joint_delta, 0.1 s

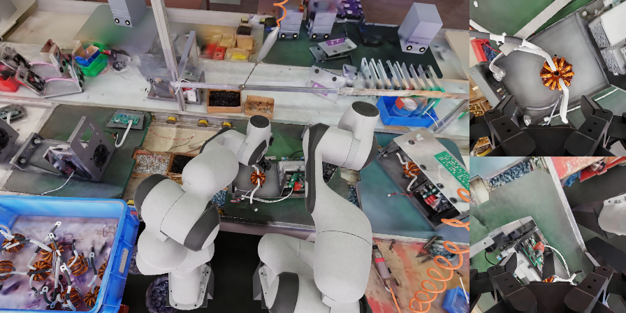R joints -13 -46 -7 -139 -6 93 56, 280 -331 370, -1 -2 -100, -87 49 0, 85. L joints 13 -7 -47 -135 -7 132 -47, 409 -80 172, 3 -2 -100, -46 -89 1, 85. Camera -193 14 1195, 54 0 -84, 2 -100 1

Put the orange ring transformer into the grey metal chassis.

L501504500506503496496501
